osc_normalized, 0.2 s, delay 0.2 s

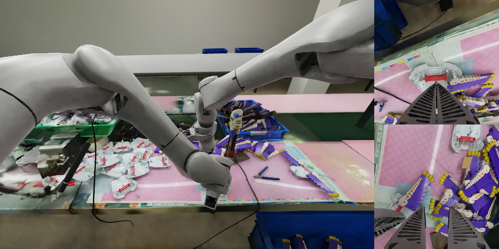R 561 -51 77, 17 -3 -99, 97 20 16, 56. L 475 -102 32, 56 -17 -81, 36 93 6, 0. Base. Camera 41 25 618, 84 0 -54, -1 -100 -2

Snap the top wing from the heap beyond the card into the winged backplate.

[0.047, -0.044, -0.020, -0.015, -0.079, 0.207, 0.04, -0.004, 0.000, 0.000, 0.000, 0.000, 0.000, 1.00, 0.000, 0.000, 0.000]
